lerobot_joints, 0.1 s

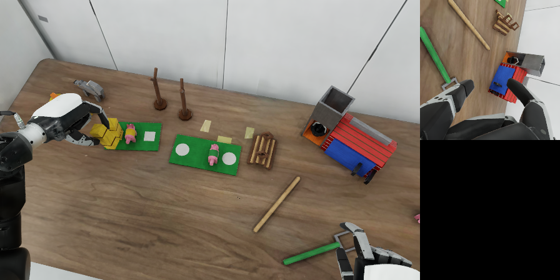R joints 24 -23 -2 -42 -63 6 -2, 328 -260 173, 73 19 -65, 64 14 76, 45, tips -10 122 180, -8 188 174, -12 129 110, -34 125 105, -51 127 109. L joints -21 30 16 -11 44 6 -65, 471 298 115, -3 -57 -82, 97 -22 11, 28, tips 53 131 170, 49 181 163, 41 132 105, 62 129 97, 78 128 96. Camera 169 -42 764, 46 10 -88, 22 -98 0
{"right_j1.pos": 24.2, "right_j2.pos": -22.8, "right_j3.pos": -1.9, "right_j4.pos": -41.7, "right_j5.pos": -62.9, "right_j6.pos": 6.2, "right_j7.pos": -2.4, "right_grip.pos": 44, "right_thumb_x.pos": -10.3, "right_thumb_y.pos": 122.2, "right_thumb_z.pos": 180.0, "right_index_x.pos": -7.7, "right_index_y.pos": 188.1, "right_index_z.pos": 173.8, "right_middle_x.pos": -12.3, "right_middle_y.pos": 129.2, "right_middle_z.pos": 110.4, "right_ring_x.pos": -34.0, "right_ring_y.pos": 124.9, "right_ring_z.pos": 104.8, "right_little_x.pos": -50.7, "right_little_y.pos": 126.9, "right_little_z.pos": 108.9, "left_j1.pos": -21.4, "left_j2.pos": 29.8, "left_j3.pos": 16.0, "left_j4.pos": -10.5, "left_j5.pos": 44.2, "left_j6.pos": 6.4, "left_j7.pos": -65.2, "left_grip.pos": 28, "left_thumb_x.pos": 52.8, "left_thumb_y.pos": 131.4, "left_thumb_z.pos": 169.9, "left_index_x.pos": 48.6, "left_index_y.pos": 180.9, "left_index_z.pos": 163.3, "left_middle_x.pos": 40.7, "left_middle_y.pos": 131.6, "left_middle_z.pos": 105.3, "left_ring_x.pos": 62.3, "left_ring_y.pos": 128.6, "left_ring_z.pos": 97.4, "left_little_x.pos": 77.9, "left_little_y.pos": 128.0, "left_little_z.pos": 95.9}

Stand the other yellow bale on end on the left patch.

{"right_j1.pos": 24.2, "right_j2.pos": -22.8, "right_j3.pos": -1.9, "right_j4.pos": -41.7, "right_j5.pos": -62.9, "right_j6.pos": 6.2, "right_j7.pos": -2.4, "right_grip.pos": 49, "right_thumb_x.pos": -10.2, "right_thumb_y.pos": 122.5, "right_thumb_z.pos": 179.9, "right_index_x.pos": -7.7, "right_index_y.pos": 188.0, "right_index_z.pos": 173.8, "right_middle_x.pos": -12.3, "right_middle_y.pos": 129.2, "right_middle_z.pos": 110.4, "right_ring_x.pos": -34.0, "right_ring_y.pos": 124.9, "right_ring_z.pos": 104.8, "right_little_x.pos": -50.7, "right_little_y.pos": 126.9, "right_little_z.pos": 108.9, "left_j1.pos": -22.6, "left_j2.pos": 25.6, "left_j3.pos": 13.2, "left_j4.pos": -11.2, "left_j5.pos": 48.0, "left_j6.pos": 12.1, "left_j7.pos": -61.9, "left_grip.pos": 13, "left_thumb_x.pos": 52.9, "left_thumb_y.pos": 131.2, "left_thumb_z.pos": 170.0, "left_index_x.pos": 48.6, "left_index_y.pos": 180.9, "left_index_z.pos": 163.3, "left_middle_x.pos": 40.7, "left_middle_y.pos": 131.6, "left_middle_z.pos": 105.2, "left_ring_x.pos": 62.3, "left_ring_y.pos": 128.6, "left_ring_z.pos": 97.3, "left_little_x.pos": 77.9, "left_little_y.pos": 128.0, "left_little_z.pos": 95.8}
